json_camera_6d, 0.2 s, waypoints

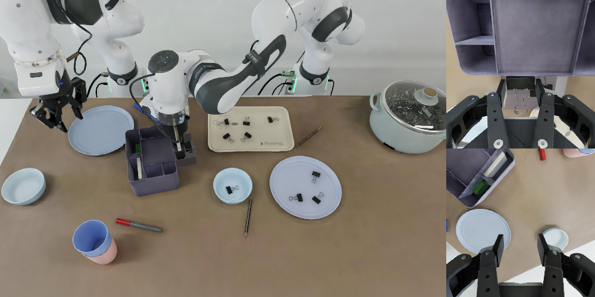R -379 -67 769, -8 59 81, -51 67 -54, 48. L -136 5 959, -1 58 82, -23 -79 56, 47. Camera 886, 2 -58 -81
{"right": {"position": [-0.379, -0.067, 0.769], "rotation": [0.858, 0.452, -0.246, -0.508, 0.672, -0.539], "gripper": 0.048}, "left": {"position": [-0.136, 0.005, 0.959], "rotation": [-0.972, 0.184, -0.144, -0.234, -0.795, 0.560], "gripper": 0.047}}

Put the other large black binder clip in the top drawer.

{"right": {"position": [-0.379, -0.067, 0.769], "rotation": [0.857, 0.453, -0.247, -0.510, 0.671, -0.538], "gripper": 0.049}, "left": {"position": [-0.131, -0.006, 0.945], "rotation": [-0.971, 0.188, -0.148, -0.239, -0.798, 0.554], "gripper": 0.056}}
